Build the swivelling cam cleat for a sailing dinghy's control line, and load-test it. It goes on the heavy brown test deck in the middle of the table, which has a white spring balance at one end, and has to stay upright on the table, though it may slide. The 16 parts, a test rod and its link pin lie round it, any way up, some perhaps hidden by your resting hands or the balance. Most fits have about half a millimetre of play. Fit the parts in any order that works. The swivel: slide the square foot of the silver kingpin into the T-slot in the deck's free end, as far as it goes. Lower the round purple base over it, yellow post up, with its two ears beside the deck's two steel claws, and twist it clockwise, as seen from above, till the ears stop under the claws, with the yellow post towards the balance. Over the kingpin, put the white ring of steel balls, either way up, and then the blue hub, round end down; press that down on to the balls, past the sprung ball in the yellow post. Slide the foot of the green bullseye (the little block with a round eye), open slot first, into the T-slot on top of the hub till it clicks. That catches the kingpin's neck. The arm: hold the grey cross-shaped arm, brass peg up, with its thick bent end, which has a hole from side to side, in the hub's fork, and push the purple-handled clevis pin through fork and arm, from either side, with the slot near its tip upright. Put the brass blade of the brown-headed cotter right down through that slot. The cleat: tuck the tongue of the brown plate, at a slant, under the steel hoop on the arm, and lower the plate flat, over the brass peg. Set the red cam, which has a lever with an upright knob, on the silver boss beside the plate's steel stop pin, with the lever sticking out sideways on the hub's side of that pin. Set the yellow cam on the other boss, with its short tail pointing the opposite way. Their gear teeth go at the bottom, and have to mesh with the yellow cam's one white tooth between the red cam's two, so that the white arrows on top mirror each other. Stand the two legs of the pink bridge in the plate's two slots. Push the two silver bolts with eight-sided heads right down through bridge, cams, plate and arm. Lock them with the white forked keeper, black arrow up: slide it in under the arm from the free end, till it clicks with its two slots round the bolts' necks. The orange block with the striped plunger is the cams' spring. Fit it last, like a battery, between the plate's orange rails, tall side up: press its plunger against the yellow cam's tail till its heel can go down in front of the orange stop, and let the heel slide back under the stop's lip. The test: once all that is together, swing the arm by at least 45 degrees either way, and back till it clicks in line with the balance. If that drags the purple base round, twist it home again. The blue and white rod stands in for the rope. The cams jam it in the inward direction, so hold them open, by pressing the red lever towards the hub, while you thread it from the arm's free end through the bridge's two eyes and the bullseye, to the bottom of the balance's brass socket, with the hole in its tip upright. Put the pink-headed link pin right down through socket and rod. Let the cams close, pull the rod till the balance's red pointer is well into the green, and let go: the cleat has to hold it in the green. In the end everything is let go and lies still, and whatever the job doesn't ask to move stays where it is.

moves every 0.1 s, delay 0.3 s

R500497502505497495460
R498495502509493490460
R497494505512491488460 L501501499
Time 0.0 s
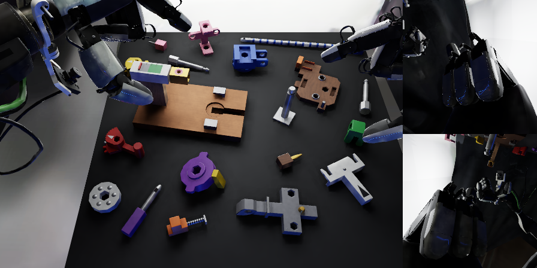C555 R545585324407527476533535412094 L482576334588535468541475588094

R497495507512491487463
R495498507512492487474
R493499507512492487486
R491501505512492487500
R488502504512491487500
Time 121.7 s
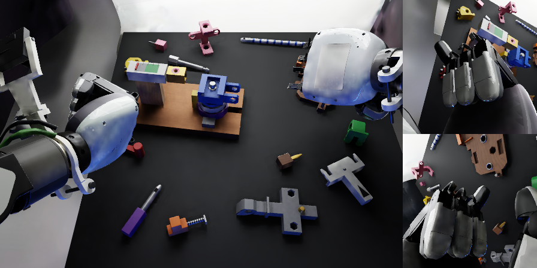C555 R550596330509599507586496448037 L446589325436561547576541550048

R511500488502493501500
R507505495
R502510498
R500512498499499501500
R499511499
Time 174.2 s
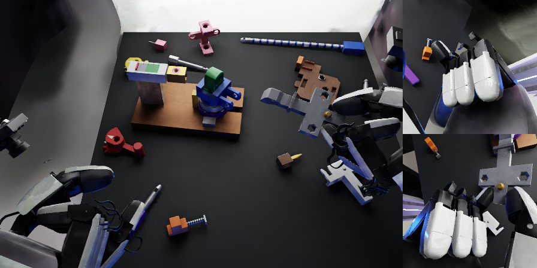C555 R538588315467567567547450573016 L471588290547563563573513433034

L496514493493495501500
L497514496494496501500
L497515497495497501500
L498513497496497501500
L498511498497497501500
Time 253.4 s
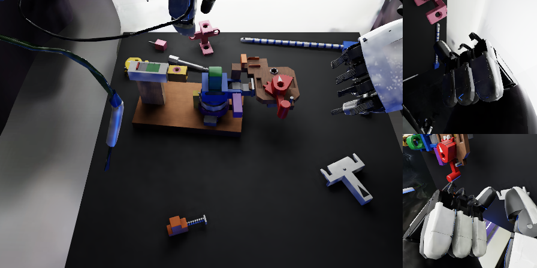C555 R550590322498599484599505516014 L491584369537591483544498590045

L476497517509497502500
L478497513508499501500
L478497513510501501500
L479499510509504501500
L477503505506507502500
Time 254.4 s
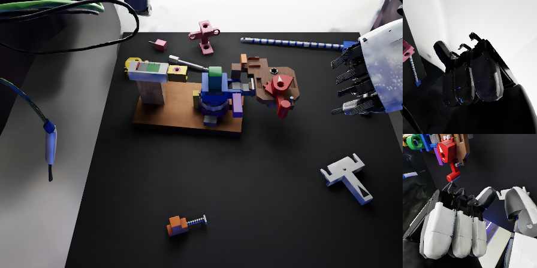C555 R550590322498599484599505516014 L474583380537593507544476587045

L482514489495504505500
L488513490496503503500
L489513491496503503500
L490511492496502503500
L491508494497501503500
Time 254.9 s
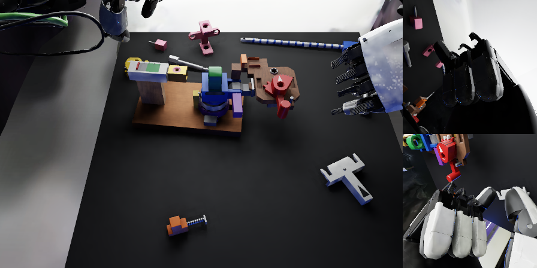C555 R550590322498599484599505516014 L466592373526596493559490580045

L494507495
L495506496498501501500
L494506495498501501500
L495506496498501502500
L495506495
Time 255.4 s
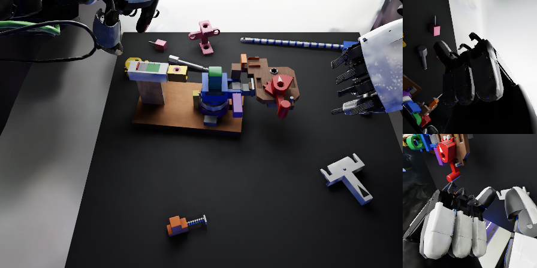C555 R550590322498599484599505516014 L463597370522597488561496579045

L497504497
L498502498
hold
hold
hold
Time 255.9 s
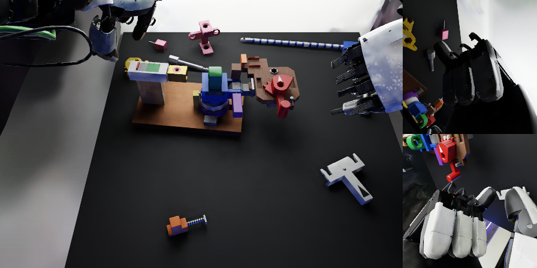C555 R550590322498599484599505516014 L461599368520597485562499579045

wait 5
L502508499
L504515498
L505519496
L507516497
L506512498
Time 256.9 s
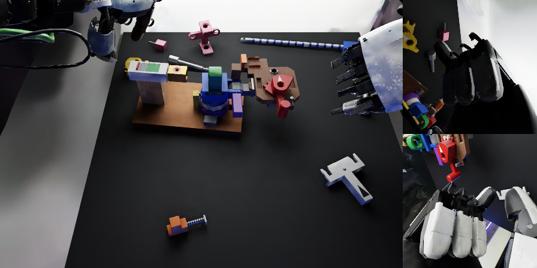C555 R550590322498599484599505516014 L460600368520597486562499579045

L504510498
L504509498
L503508499
L504508499
L504508499
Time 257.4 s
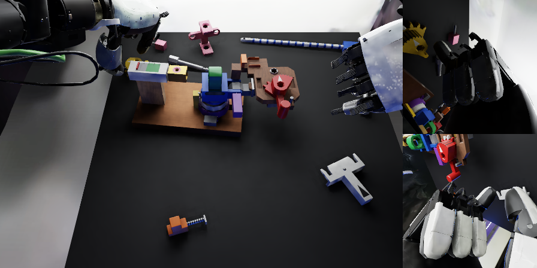C555 R550590322498599484599505516014 L462607367520597485562499579045

L504507498
L504504499499501500460
L503502500499501500460
L502501501500501500465
L502500500500500500472
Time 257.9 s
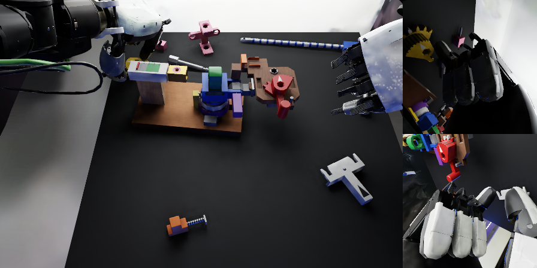C555 R550590322498599484599505516014 L463609366520597485562499579041

L502500500500500500472
L502500500500500500472
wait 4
L501495500
L502489500
L501479500
L500469501
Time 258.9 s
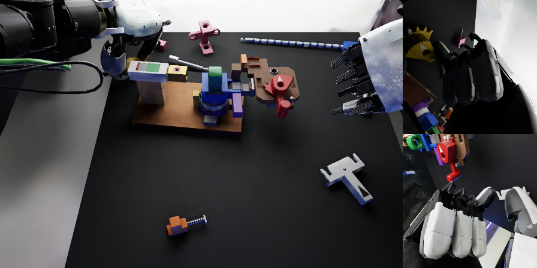C555 R550590322498599484599505516014 L462609367520597484561500579032

L496476502
L494487502
L496496501
L498499500
hold
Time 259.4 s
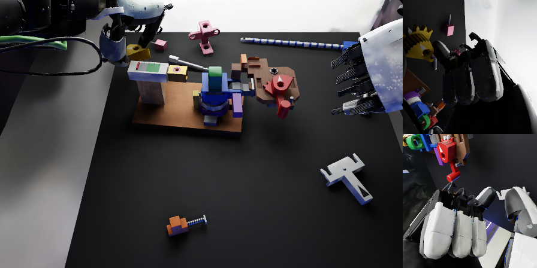C555 R550590322498599484599505516014 L464601367520597484562500579032

hold
L504486500502499498490
L509472501504498497490
L520458500507497494490
L527451499510495492490
L533454488508493491490
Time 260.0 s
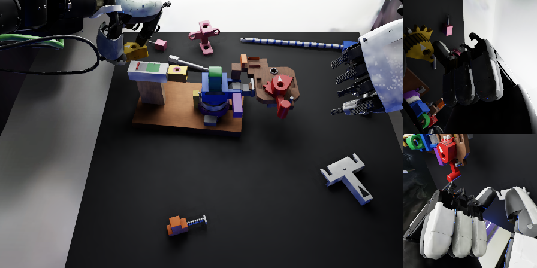C555 R550590322498599484599505516014 L464599366521597486561499579032

L537458478506492491490
L532471472503493495490
L528481469500494497490
L526489467496493495490
L523492466496494499490
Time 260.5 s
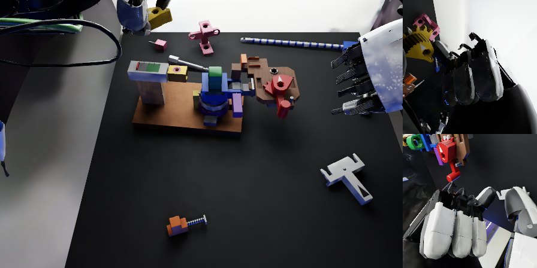C555 R550590322498599484599505516014 L478579362532595501551482584032

L520497465495495501490
L521499463494496501490
L518502463494496502490
L516505463494496503490
L516507463494497504490
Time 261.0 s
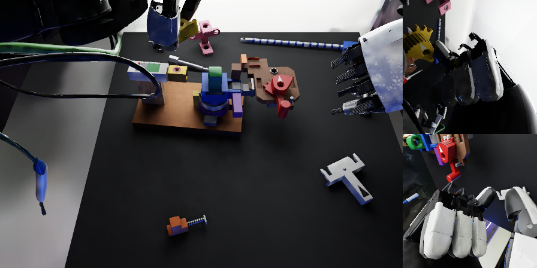C555 R550590322498599484599505516014 L488576347534594498541487590032

L512505475497499503490
L513506474497499503490
L511509470496497505490
L513513463494497506490
L517514461494497506490
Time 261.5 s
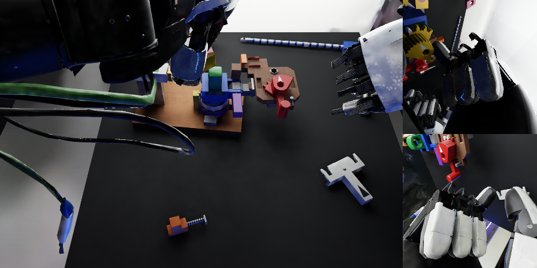C555 R550590322498599484599505516014 L493578333530595493536496593032

L517515461495496507490
L517516463496496507490
L522519467498496505490
L525521471500495503490
L526522473501495503490
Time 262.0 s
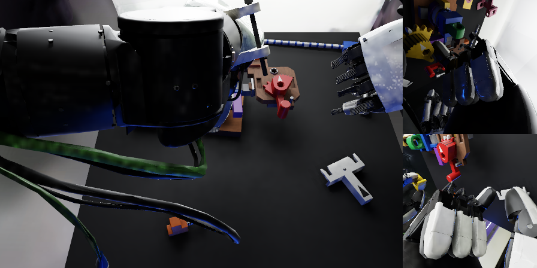C555 R550590322498599484599505516014 L497583317521597488527506596032

L529524479502496501490
L531524485503497498490
L528523489503497497490
L521518492502498498490
L516516494
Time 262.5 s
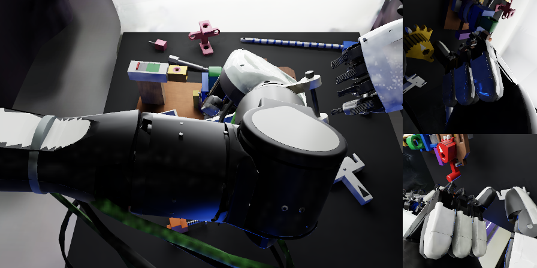C555 R550590322498599484599505516014 L508593306520598491517505598032

L512514496501499499490
L509513497
L507511497501500499490
L506509498
L505509498
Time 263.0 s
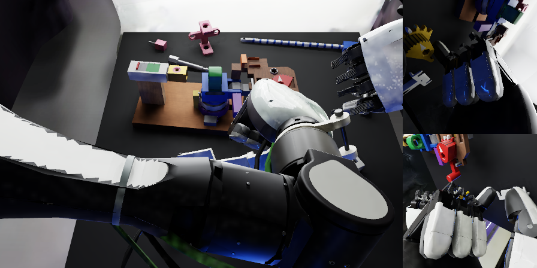C555 R550590322498599484599505516014 L516600303524597495513502599032

L505508499501499500490
L505508499
L505507498
L503505498
L502502499
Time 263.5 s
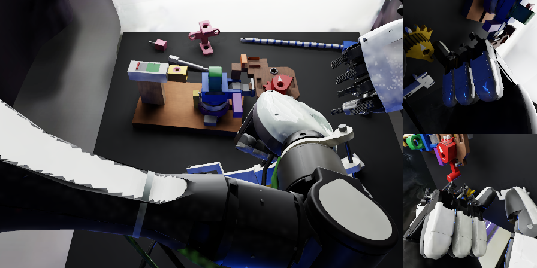C555 R550590322498599484599505516014 L518604303525597497512500599032

hold
hold
L501503500
L501504500
L500505500
L501505500
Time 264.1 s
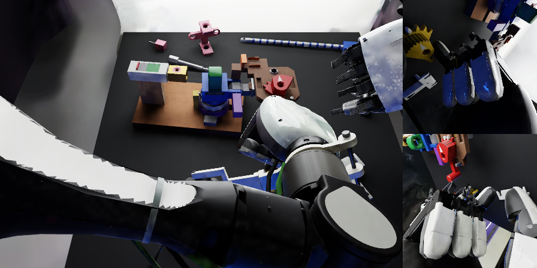C555 R550590322498599484599505516014 L519606303525597497512500599032

L501506500
L501506499
L501506499
L501505499
L501504499
